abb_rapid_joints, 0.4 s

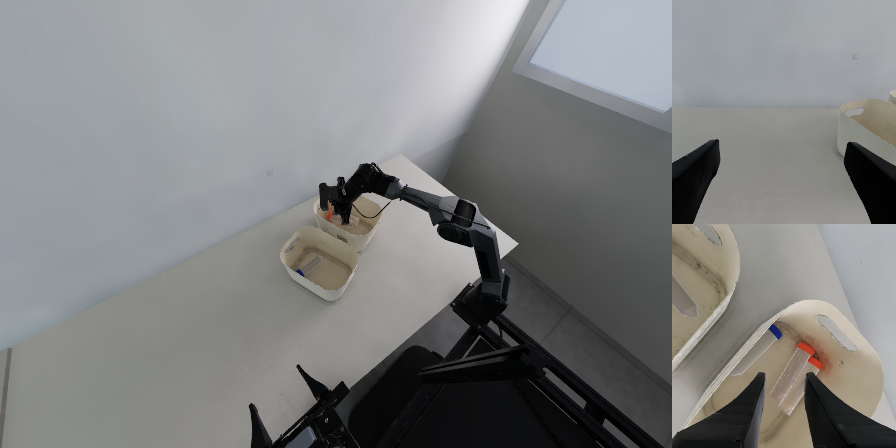R joints 19 126 -120 -2 64 -38, 515 -125 201, 42 10 -90, 78 -55 30, 32. L joints -2 3 -7 -2 15 5, 185 293 273, 99 -4 -11, -5 -100 -5, 99. Camera 115 205 840, 44 -37 -82, -64 -77 0
T_ROB_R: MoveAbsJ [19.5,125.7,-120.2,-1.6,63.9,-38.1], vmax, fine, tool0;
T_ROB_R: g_MoveTo 31.6;
T_ROB_L: MoveAbsJ [-2.4,2.8,-7.3,-1.9,14.7,5.0], vmax, fine, tool0;
T_ROB_L: g_MoveTo 99.4;

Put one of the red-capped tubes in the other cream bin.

T_ROB_R: MoveAbsJ [13.8,130.1,-112.0,-12.8,54.1,-18.4], vmax, fine, tool0;
T_ROB_R: g_MoveTo 30.8;
